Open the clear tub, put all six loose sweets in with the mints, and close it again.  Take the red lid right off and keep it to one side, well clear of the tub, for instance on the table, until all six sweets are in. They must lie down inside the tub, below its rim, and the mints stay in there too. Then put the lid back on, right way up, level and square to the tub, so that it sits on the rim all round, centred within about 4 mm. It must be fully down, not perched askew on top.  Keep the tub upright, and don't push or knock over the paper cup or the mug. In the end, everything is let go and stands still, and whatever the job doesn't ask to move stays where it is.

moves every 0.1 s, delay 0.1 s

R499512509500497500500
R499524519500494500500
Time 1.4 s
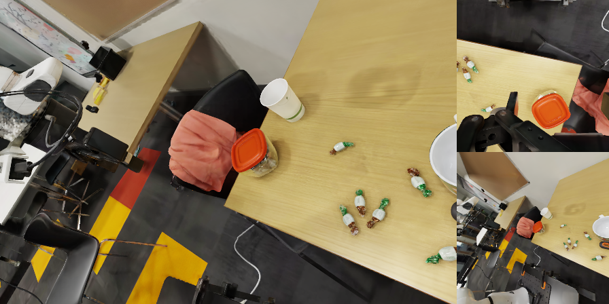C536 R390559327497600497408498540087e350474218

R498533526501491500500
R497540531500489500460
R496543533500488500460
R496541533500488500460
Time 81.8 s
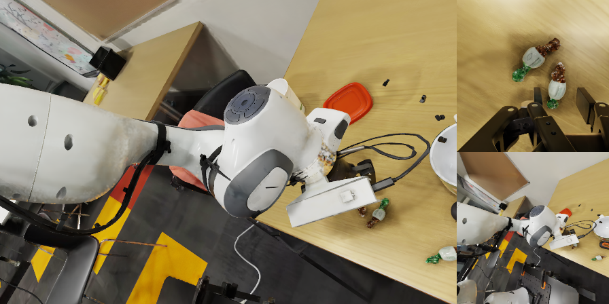C536 R455647324500600500400500500042e400492279

R500515500
R500513500
R501510500
R502507501
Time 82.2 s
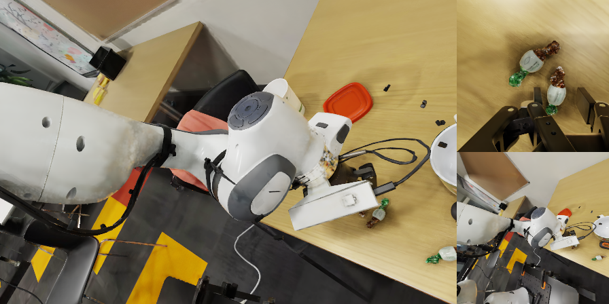C536 R454650324500600500400500500042e401493280

R503505501
R503504501
R502504501
R501503500
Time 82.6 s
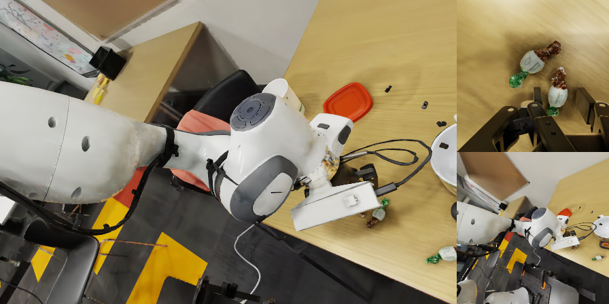C536 R455651324500600500400500500042e402494281

R500502500
hold
hold
hold
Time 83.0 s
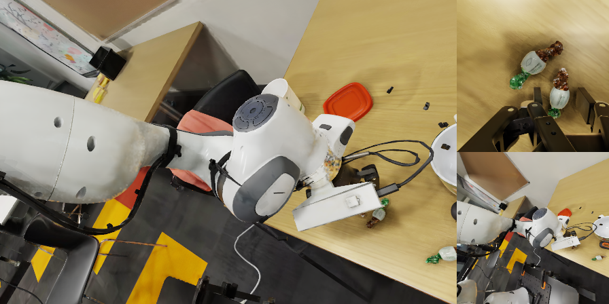C536 R455651324500600500400500500042e402494281

hold
R500499500500500500460
R500498500500500500460
R500498500500500500461
R500498499500500500470
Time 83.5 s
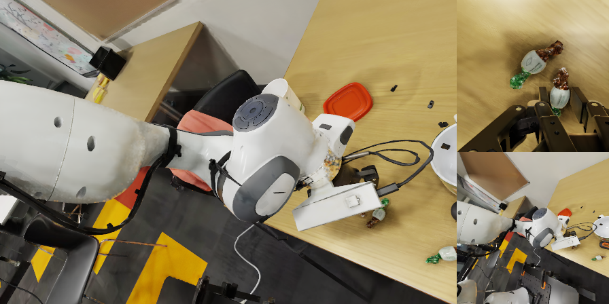C536 R455651324500600500400500500025e402494281

R500498499500500500479
R500498499500500500481
R498484498500500500481
R496469496500500500481
R482457509500498500490
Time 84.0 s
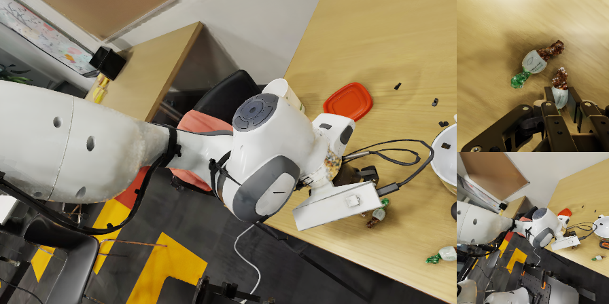C536 R455651324500600500400500500019e401494281

R467450520499496501490
R456455527499494501490
R451463529498494501490
R452471526498495501490
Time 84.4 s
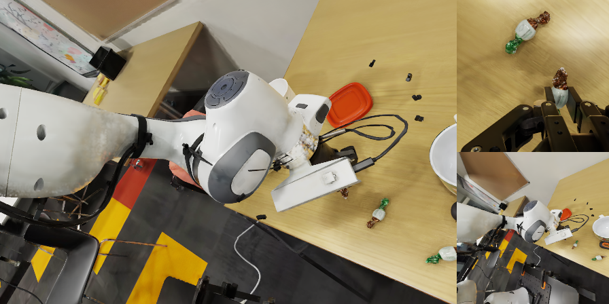C536 R450639332500600502400500496019e395488278

R466482513498497500490
R469485512498497500490
R469485513497497500490
R464483519497496500490
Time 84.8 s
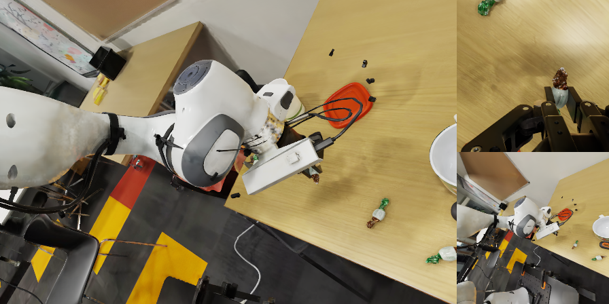C536 R441634341500600502400500492019e389485278

R470485515497497500490
R469484518498496500490
R470484520498496500490
R467483524498496500490
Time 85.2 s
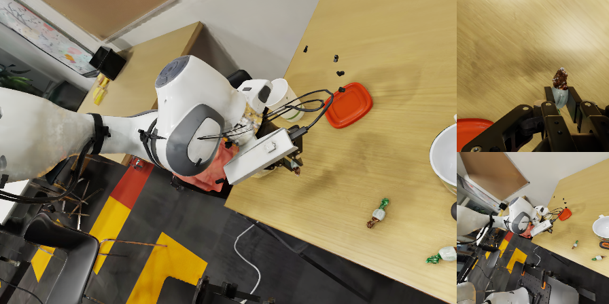C536 R432630348500600502401500488019e385483279

R474486518498497500490
R473486520497497500490
R472486522497497500490
R469485526497496500490
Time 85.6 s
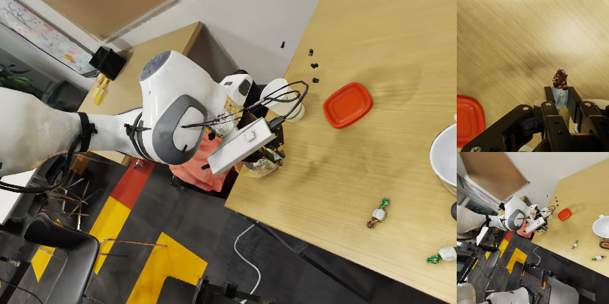C536 R424627355499600502401500484019e382482279

R475487521498497500490
R473489522498497499490
R473490522498497499490
R472491524497496499490
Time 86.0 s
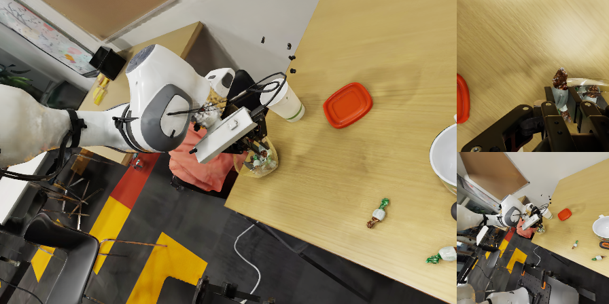C536 R416624363499600502402500481019e380482281

R475493521497497499490
R479500518497497499490
R483506515497498500490
R486511512497498500490
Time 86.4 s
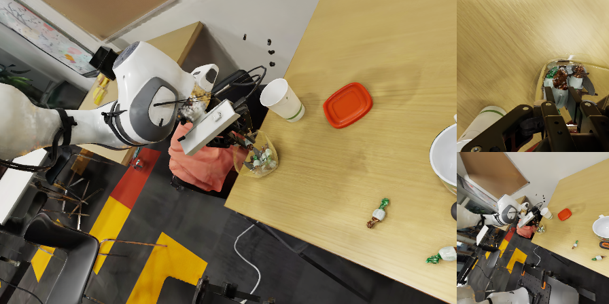C536 R409621370500600502403500477019e378482282

R489512511497498500490
R490512510497498499490
R492510509
R492509509
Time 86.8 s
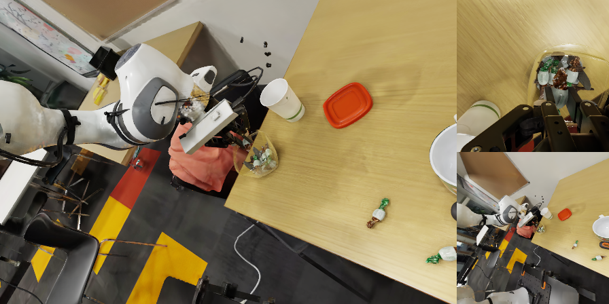C536 R406624373499600502403500475019e378484285

R492508508
R492507508
R493507507498499499490
R495506505
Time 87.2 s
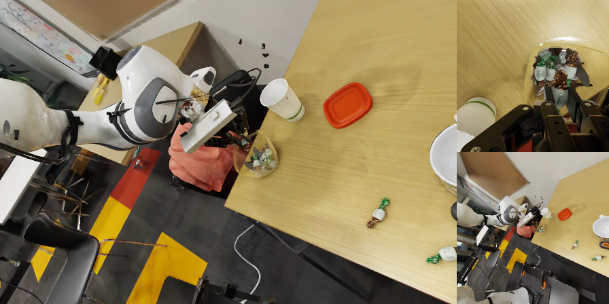C536 R404625375499600501403500474019e378485287

R497505503
R498504502
R499503501
R499503501
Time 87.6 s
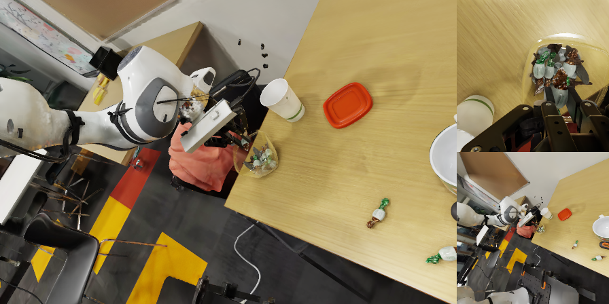C536 R403626376499600501404500474019e378486287

R499502500
hold
R502500499
R502499499
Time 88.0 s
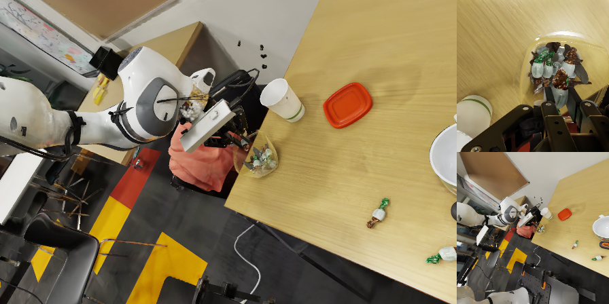C536 R402626376500600500404500474019e378486288

R502499499
hold
hold
hold
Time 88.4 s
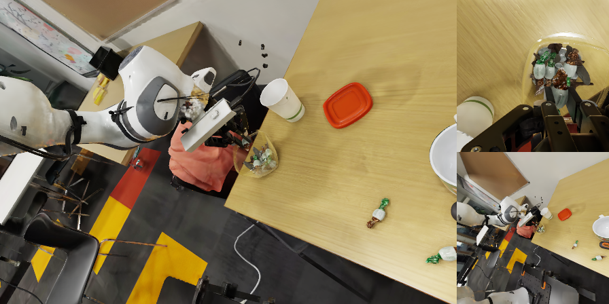C536 R403626376500600500403500474019e378487289

hold
R499510500
R500519501
R500525502
R501523504
R501521506
R501518506
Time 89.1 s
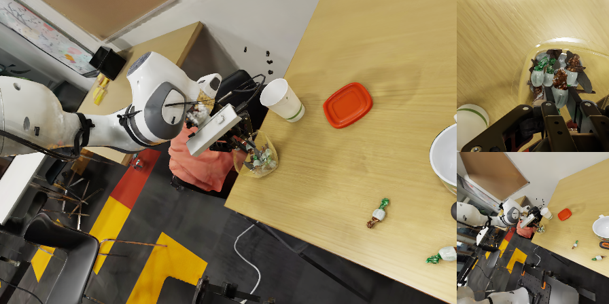C536 R403632375500600498404499473019e379489291

R501515505
R501514505
R501513504
R501512504
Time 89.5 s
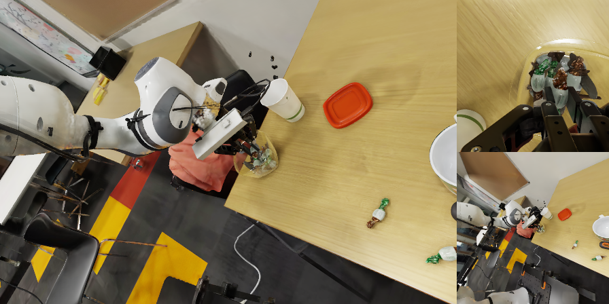C536 R403636375500600498404499473019e379491293

R501512504
R501510504
R501507505
R501505505
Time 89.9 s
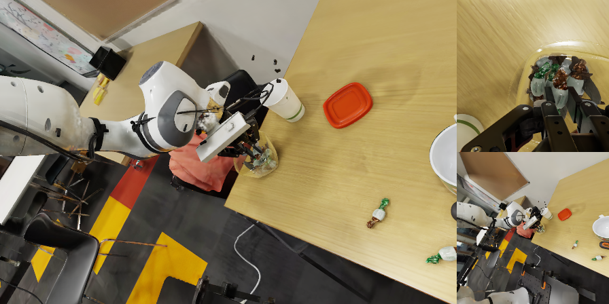C536 R402639375500600498404499473019e380492295

R501503505
R501502505
R501502504
R501502503
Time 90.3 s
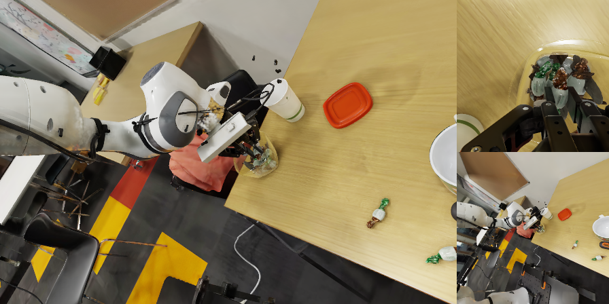C536 R403639375500600498404499473019e380493295

R501502502
hold
hold
hold
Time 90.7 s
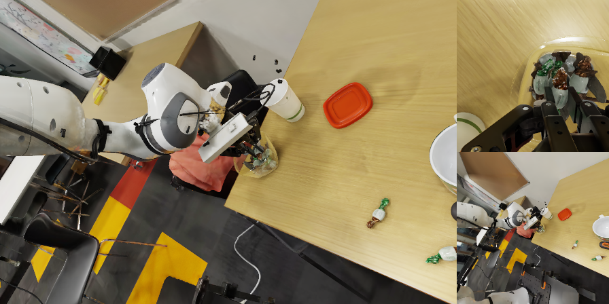C536 R403640376500600500404500474019e380493295

hold
hold
R500498499500500500514
R500498499500500500508
R500498499500500500508
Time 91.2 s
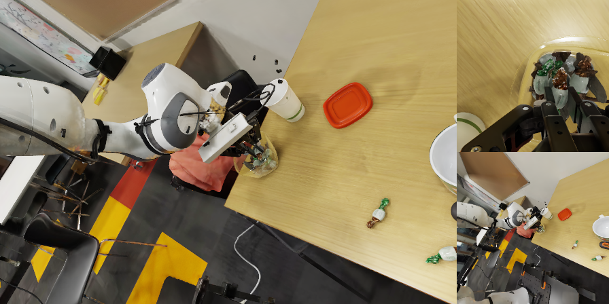C536 R403640376500600500404500474022e380493296

R500498499
R499485497
R498473495
R498463494
